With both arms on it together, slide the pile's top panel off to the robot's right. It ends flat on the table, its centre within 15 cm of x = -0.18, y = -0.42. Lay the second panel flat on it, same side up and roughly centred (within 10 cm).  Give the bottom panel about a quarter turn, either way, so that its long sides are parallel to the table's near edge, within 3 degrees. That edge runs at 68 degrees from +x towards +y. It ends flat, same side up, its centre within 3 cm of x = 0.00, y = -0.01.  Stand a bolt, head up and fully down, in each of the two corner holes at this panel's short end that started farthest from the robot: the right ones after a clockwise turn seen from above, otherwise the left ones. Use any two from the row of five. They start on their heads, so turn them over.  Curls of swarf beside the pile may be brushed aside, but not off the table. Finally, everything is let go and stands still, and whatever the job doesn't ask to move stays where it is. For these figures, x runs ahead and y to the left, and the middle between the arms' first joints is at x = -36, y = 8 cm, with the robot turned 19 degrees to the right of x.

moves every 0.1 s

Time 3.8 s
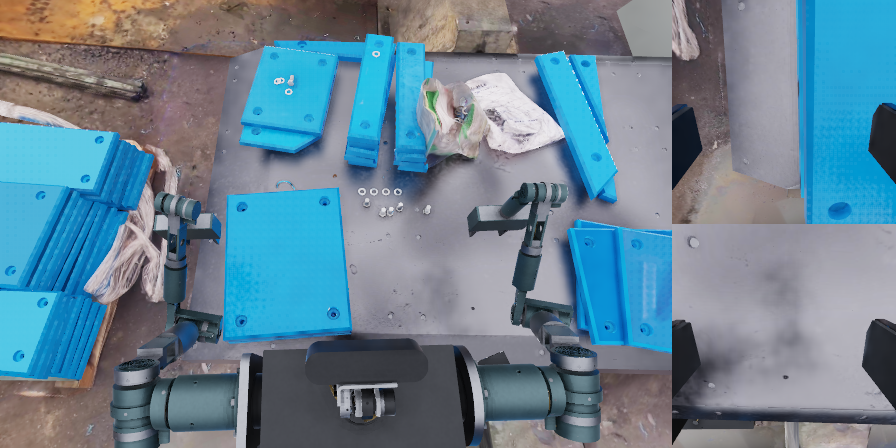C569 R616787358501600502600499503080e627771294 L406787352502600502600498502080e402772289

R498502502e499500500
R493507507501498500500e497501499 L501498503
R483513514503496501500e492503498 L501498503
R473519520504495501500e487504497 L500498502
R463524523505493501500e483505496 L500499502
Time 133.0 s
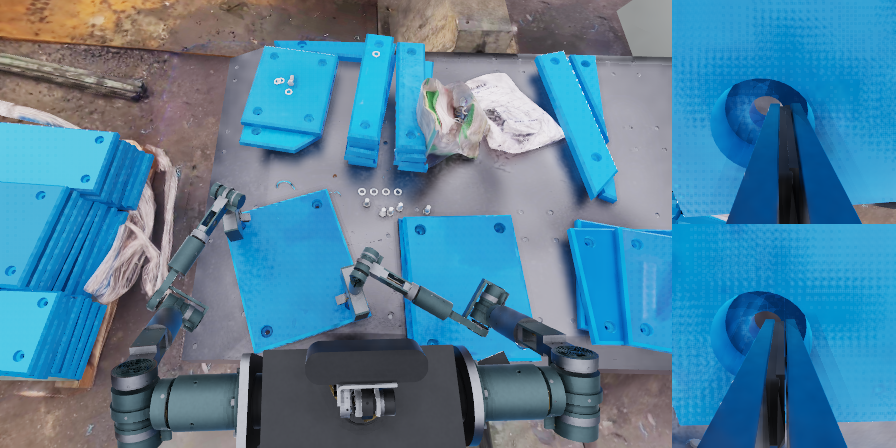C569 R518837316498600496473504596000e599772289 L419839380501600496523496403000e392761302

R509501509500504500500 L496500492500496501500
R509501509500504500500 L496500491500496501500
R509501509500504499500 L495500491500496501500
R509501509500504499500 L496501491500496500500
R508501509501505499500 L496501490500496500500
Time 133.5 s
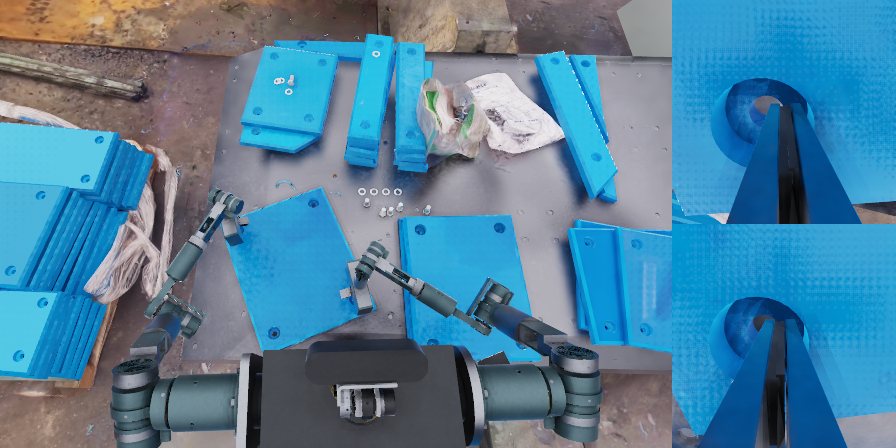C569 R521837320498600496479504598000e601772290 L418839376501600497531497405000e391764297

R509501509501505499500 L496500490499496500500
R508501509500505500500 L496500491499496501500
R508501509500505500500 L496501491500496501500
R508501509500505499500 L497501490500496500500
R508501509500504499500 L497500489500496500500
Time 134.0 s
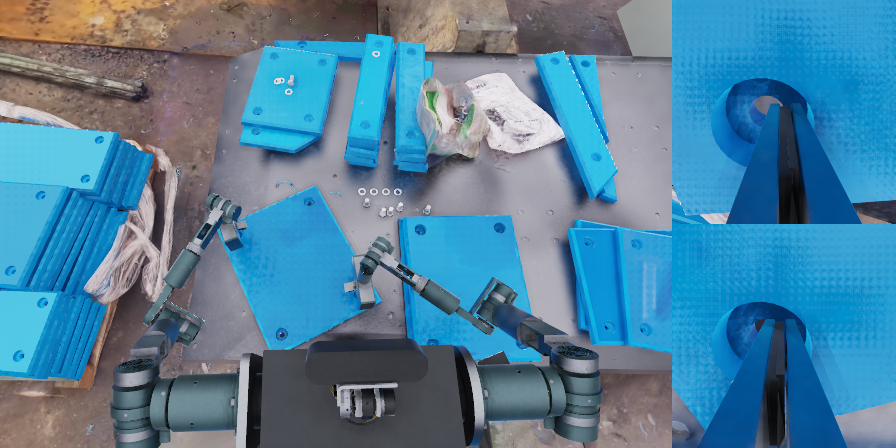C569 R525838324498600496487504599000e603772291 L417839371501600497539497408000e389766293

R508501509500504499500 L498500489499495501500
R508501509500505499500 L498501489499496501500
R507501510500505500500 L498501490500496500500
R507500510500504500500 L498500490500496500500
R508500509500504499500 L498500489499496500500
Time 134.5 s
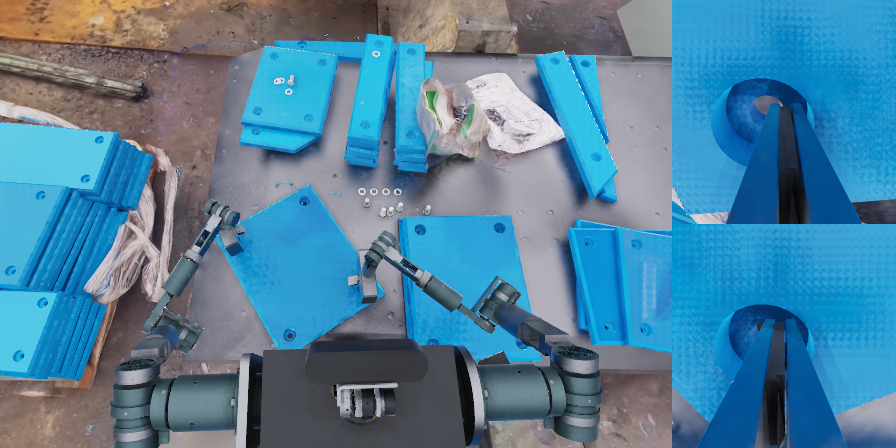C569 R528838328498600496494504600000e604772292 L416839366501600497547497412000e388769288

R507501509500504499500 L498501489499496500500
R506501510500504500500 L498500490500496501500
R506501510500505500500 L499501489500496501500
R507500510500505499500 L499501489500496500500
R506500509501504499500 L499500489499496500500
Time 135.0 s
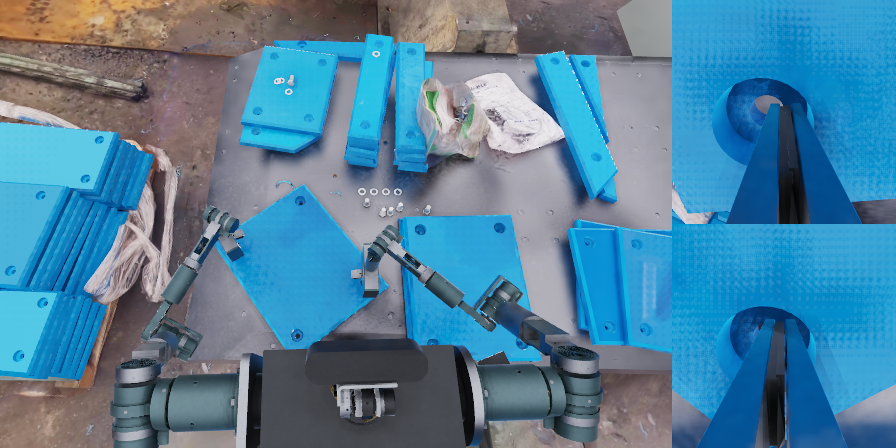C569 R531838333499600496502504600000e604772293 L416838362501600497554497416000e388771284

R506500510501504500500 L500500488499496500500
R506500509500504500500 L500500489500496500500
R506501510500504499500 L499501489500496501500
R505501510500504499500 L499501489499496501500
R505500510500504500500 L500500488499496500500
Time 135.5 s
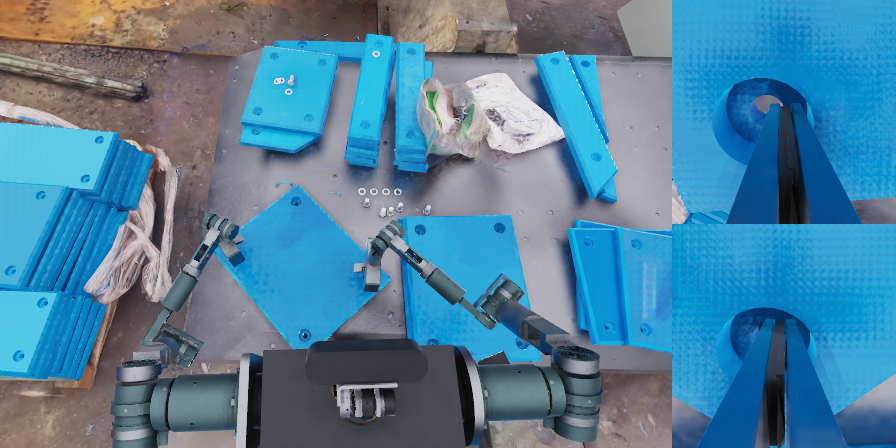C569 R533838338499600496509504600000e605771294 L416838357500600497560497420000e388773279

R505500510500504500500 L501500489500496500500
R505500509500504499500 L501501489500496500500
R504500510500504499500 L501501488500496500500
R504500510501505500500 L500500488499496501500
R504500510501504500500 L500500488499496501500
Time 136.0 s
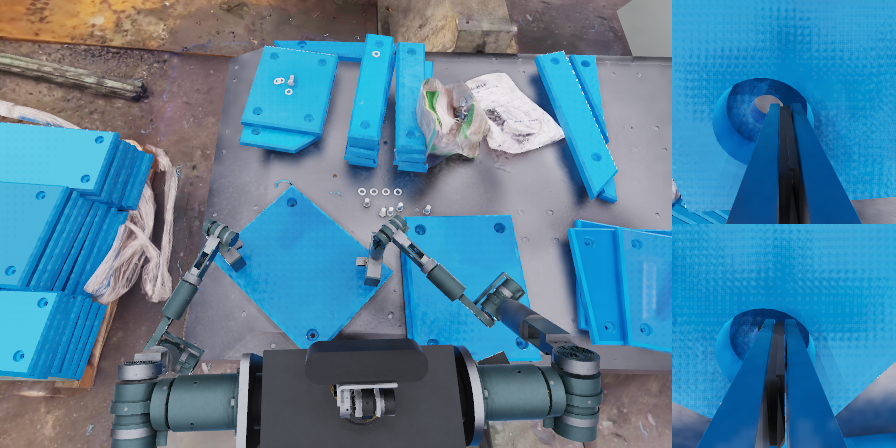C569 R535838342499600496516504599000e604770295 L417838351500600497567498426000e388776274

R504500506 L501501493
R503500505500502500500 L501501493500499500500
R503500507500503500500 L500500492500498500500
R504500507 L500501492499497500500
R503500506500502500500 L501501493
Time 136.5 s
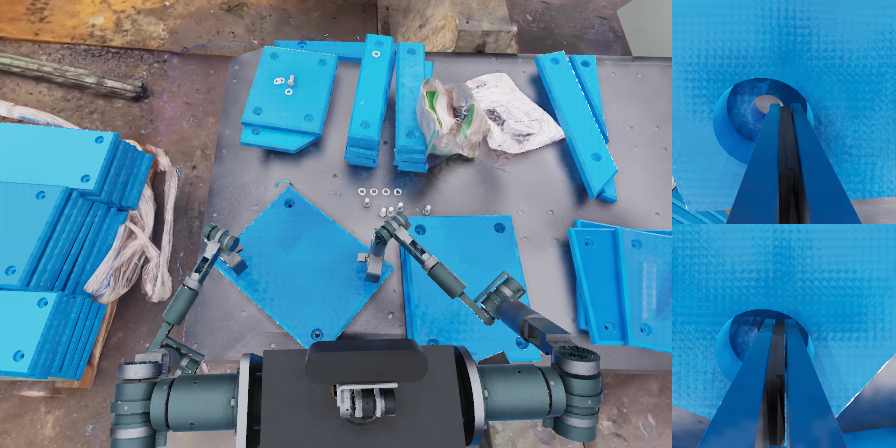C569 R536838345499600495520505598000e604770296 L418838348500600497570498429000e389777271

R502501505500503499500 L501500493499498500500
R502500505 L501500492
R502500505500502500500 L500501493500498500500
R502500505 L500501494
R502500504 L501500495500499500500
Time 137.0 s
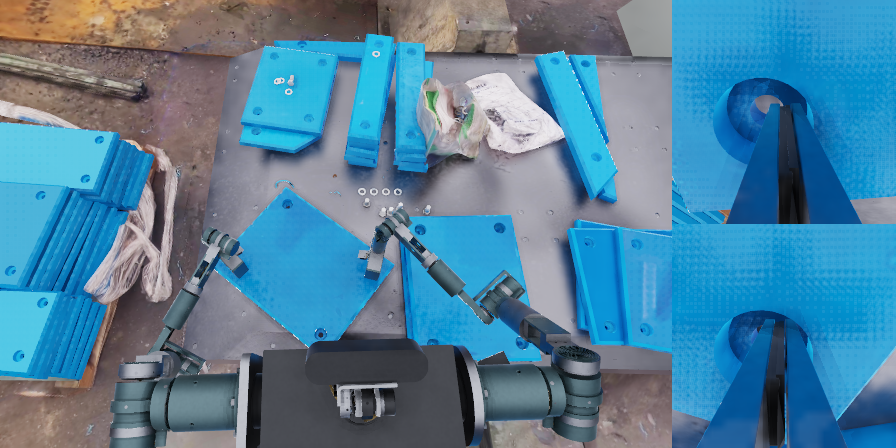C569 R536839347499600495524505597000e603769297 L418838346500600497573498431000e389778269

R502500504500501500500 L500501495499499500500
R502500504500502500500 L500501495499499500500
R502500504 L501500495
R501500503 L500501495500499501500
R501500503 L500501497
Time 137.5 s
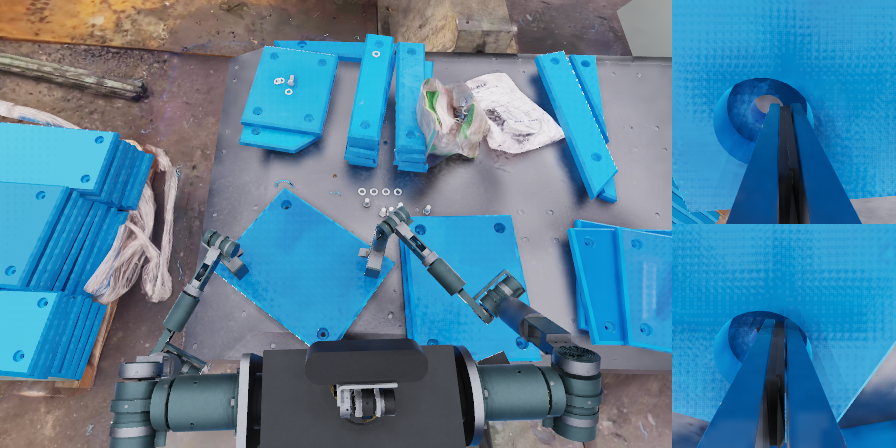C569 R537839348499600495526505596000e603769297 L418837344500600497574498433000e390778267

R501500503501501499500 L500501497499499500500
R501500503 L500500496
R501500503 L500500496500499500500
R502500503500501500500 L500501496
R502500502 L500501496499499500500
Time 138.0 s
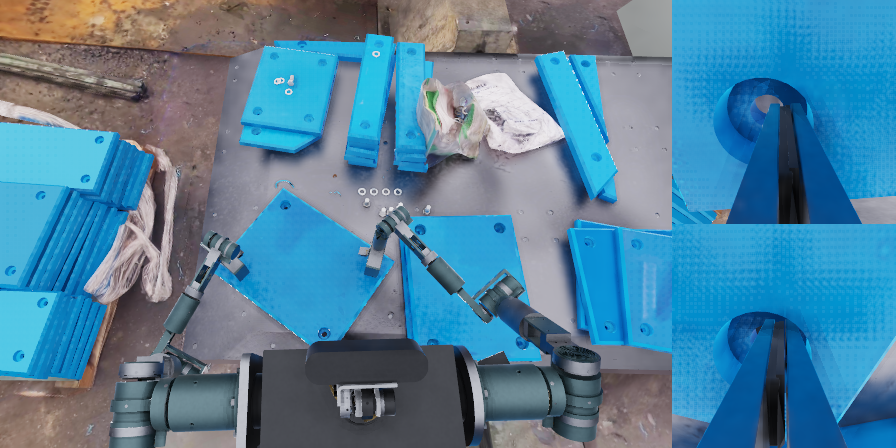C569 R537839349499600496528505596000e603769297 L419837343500600497575498434000e390779266

R502500503 L500500496
R501500503500501500500 L500500496
R501500503 L500501496500499500500
R501500503 L500501496
R501500502 L500501497
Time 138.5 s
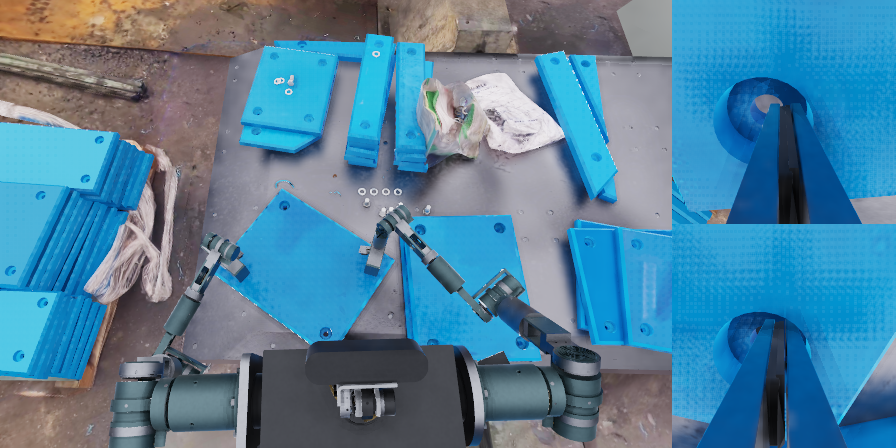C569 R537839350499600495529505596000e602768298 L419837342501600497577498436000e391779265

R502500501 L500501498
R501500501
hold
L499501498
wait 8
R503501505500502499500 L500500494499498501500
R503501508500504499500 L501500490499496501500
R503500509500504500500 L504500489499496500500
R504500508501503500500 L504501489499497500500
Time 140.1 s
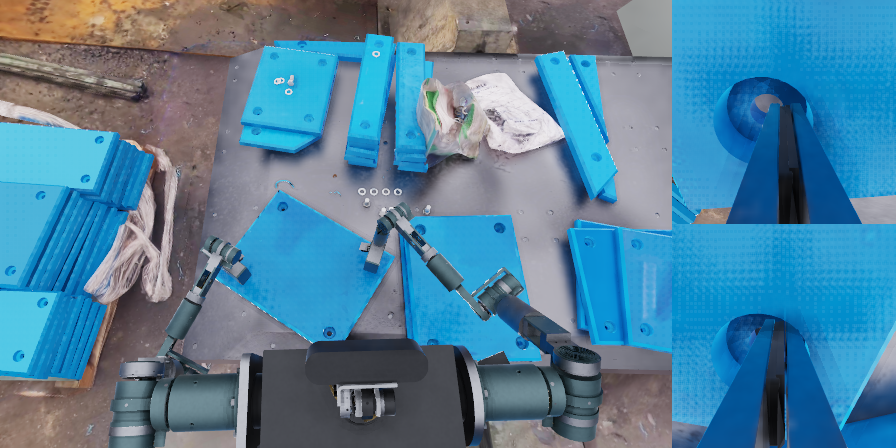C569 R537839352499600495533505594000e601767299 L420837339500600497580498440000e392780263

R504500508501503499500 L504501490500497500500
R504500508500503499500 L504501490500497500500
R504500508500503500500 L505500489499497500500
R503500508500503500500 L505500490499497500500
R503500507500503500500 L505500490500497500500
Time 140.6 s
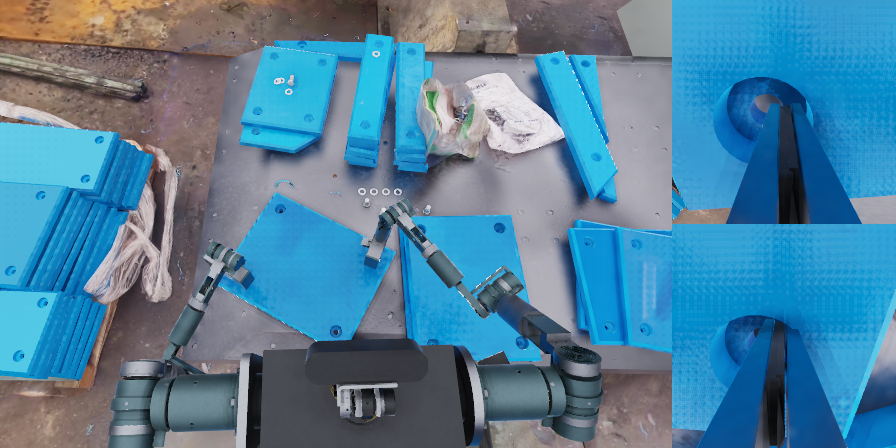C569 R539839356499600495539505592000e601766300 L422837335500600497584498446000e394781259

R503500508500503500500 L504501490500497501500
R504500508500503499500 L504501490499497501500
R504500508500503499500 L505500489499497500500
R503500507 L505500490
R503500506501502500500 L505501491499498500500
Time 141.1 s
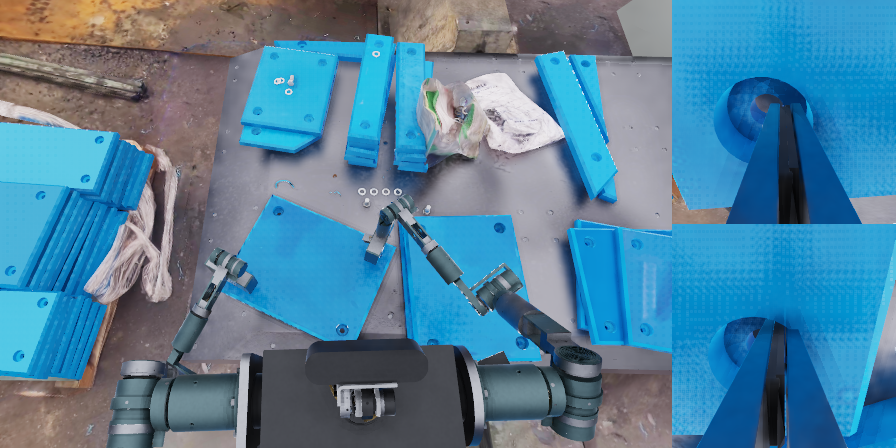C569 R540839359499600495543505590000e600765302 L425837330500600497587499450000e396782255

R503500505501503500500 L505501493500498500500e511503492
R503500506500503500500 L505500493500498500500e512503491
R503500506500503500500 L505501491499498500500
R503500506 L505501491499498500500
R503500505500503499500 L505500492499498500500
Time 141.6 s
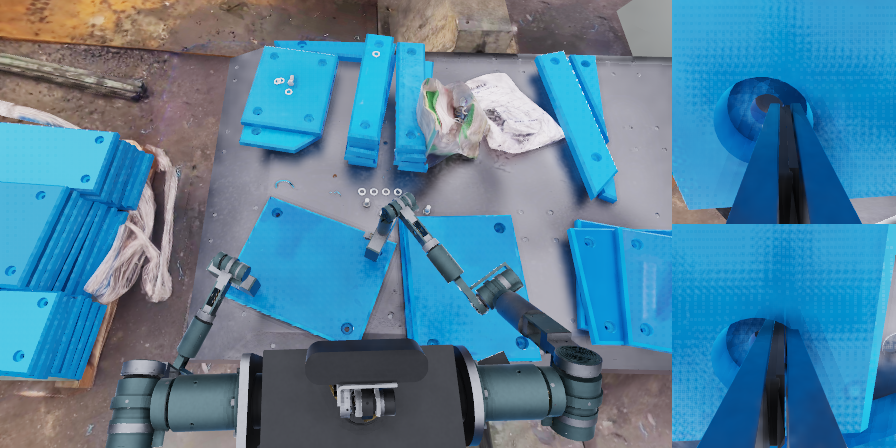C569 R541839361499600495547505588000e600765302 L427837327500600497589499455000e400783252

R503500506500503499500 L505500492499498500500
R503500506500503500500 L505501492500498500500
R503500505 L505501492500498500500
R503500505501503500500 L505501492499498500500
R503500506501503499500 L505500492499498500500
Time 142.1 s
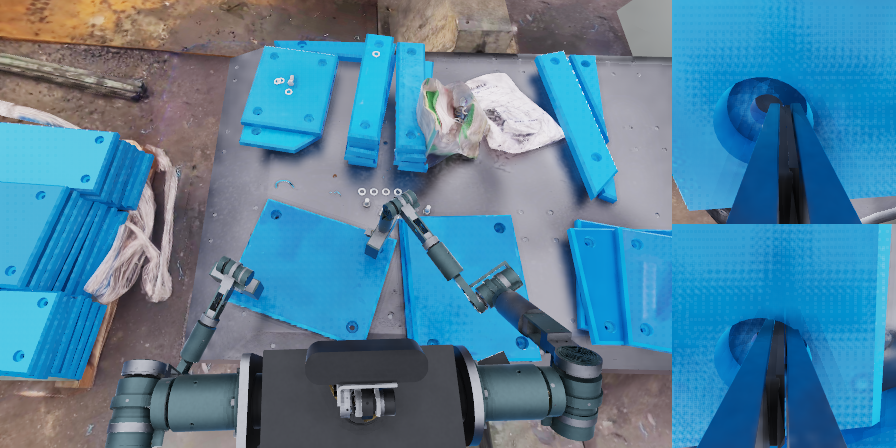C569 R541839364499600495550505586000e599764303 L429837324500600497591499459000e402784249

R503500506500503499500 L505500492500498500500
R503499506 L504501492500498500500e511502491
R503500505500503500500 L505501492499498500500e513502492
R503500505 L506500493
R503500505501502500500 L506500493499498500500
